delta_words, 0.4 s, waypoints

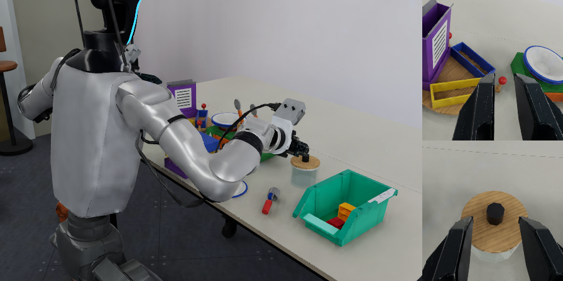R 198 426 938, 62 48 62, 70 0 -71, 33. L -150 354 1219, 83 29 47, 55 -28 -79, 14. Camera 526, 0 40 92, 100 0 0

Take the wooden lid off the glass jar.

R right 23 down 32 away 20 cw 4 close 1 L right 0 tipaway 0 open 1
